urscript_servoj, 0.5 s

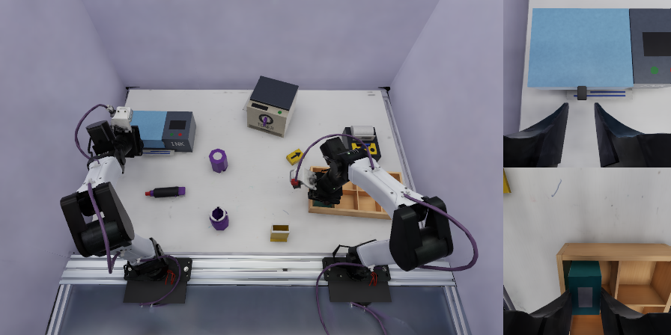R joints 18 80 51 -55 -14 -66, 213 -221 65, 1 27 -96, 100 -9 -1, 35. L joints 23 86 50 -1 19 14, 393 412 112, 82 -1 -58, -2 -100 -1, 35. Camera -150 10 957, 47 1 -88, 0 -100 -1
servoj([0.3140, 1.3939, 0.8853, -0.9604, -0.2457, -1.1573]) # right
rq_move(151) # right
servoj([0.4062, 1.4986, 0.8780, -0.0105, 0.3292, 0.2479]) # left
rq_move(151) # left

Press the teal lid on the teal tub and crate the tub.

servoj([0.3173, 1.3934, 0.8846, -0.9578, -0.2417, -1.1539]) # right
rq_move(71) # right
rq_move(149) # left
